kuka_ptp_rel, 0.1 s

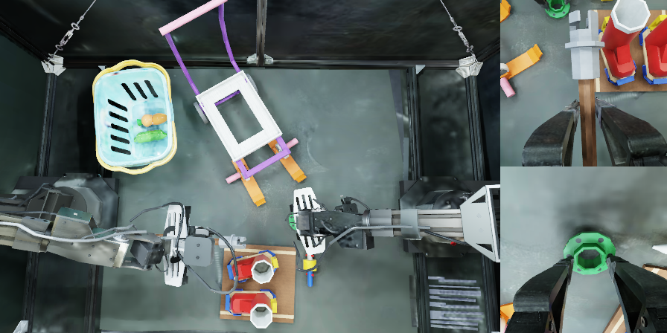R joints 1 13 29 0 48 172, -14 -112 25, 0 0 -100, -98 -19 0, 32. L joints -14 -15 41 17 29 -27, -58 108 170, 0 -60 -80, -100 0 0, 12. Camera 3 7 866, 15 2 -99, 1 -100 -1

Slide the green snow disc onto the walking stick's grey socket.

R: PTP_REL {A1 0.20, A2 -1.64, A3 -0.81, A4 0.03, A5 2.37, A6 0.09}
R: GRIP(0.0)
L: GRIP(0.0)
